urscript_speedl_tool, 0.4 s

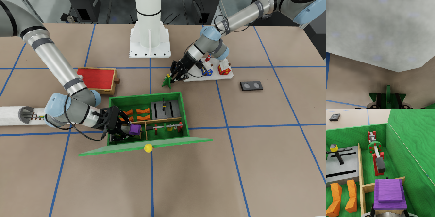R -114 651 181, 69 72 -7, -11 1 -99, 45. L 83 682 498, -56 77 -31, 49 0 -87, 26. Camera 707, 4 91 42, 100 -5 0

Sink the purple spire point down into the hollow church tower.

speedl(in_tool([0.000, 0.000, 0.000, 0.00, 0.00, 0.00]), a=5) # right
rq_move(241) # right
speedl(in_tool([0.000, 0.000, 0.011, 0.00, 0.00, 0.00]), a=5) # left
rq_move(179) # left
